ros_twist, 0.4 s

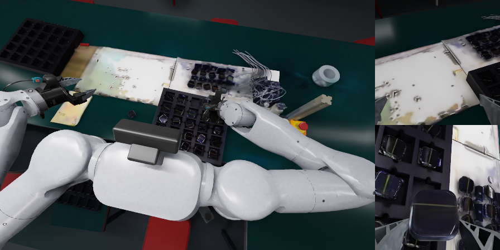R 344 -106 192, 45 47 -76, 85 3 53, 41. L 258 390 333, 76 -34 -55, -40 -92 1, 83. Camera 27 -74 864, 27 5 -96, 20 -98 0

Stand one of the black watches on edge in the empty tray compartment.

right_twist: {linear: {x: -0.036, y: 0.128, z: -0.084}, angular: {x: -0.82, y: -0.23, z: 1.21}}
right_gripper: {position: 0.000}
left_twist: {linear: {x: 0.000, y: 0.000, z: 0.000}, angular: {x: 0.00, y: 0.00, z: 0.00}}
left_gripper: {position: 0.083}
